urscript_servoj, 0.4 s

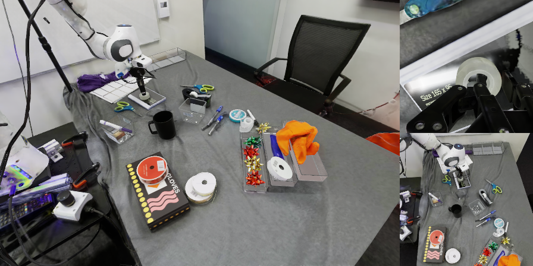R joints 28 39 -3 -112 2 152 40, 549 258 31, 0 -1 -100, 30 96 -1, 27. Camera 261 -728 607, 40 62 -68, 81 -59 -6
servoj([0.4877, 0.6722, -0.0482, -1.9616, 0.0353, 2.6452, 0.6949])
rq_move(176)

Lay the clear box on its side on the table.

servoj([0.4831, 0.5569, -0.0547, -2.0346, 0.0229, 2.6155, 0.6750])
rq_move(174)
